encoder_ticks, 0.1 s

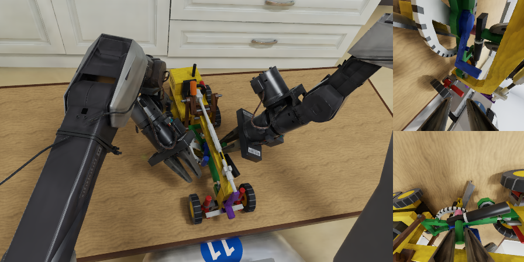R joints 38 120 -55 -20 9 130, 313 -23 396, 18 57 -80, -98 13 -13, 14. L joints -25 147 -114 73 -43 13, 253 63 391, -69 -53 -49, -8 -62 78, 26. Camera -39 181 992, 54 -20 -81, -19 -97 12
2483,3411,1420,1818,2148,3528,14,1767,3718,745,2876,1554,2199,26

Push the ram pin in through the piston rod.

2485,3411,1421,1833,2156,3527,14,1767,3718,745,2876,1554,2199,26
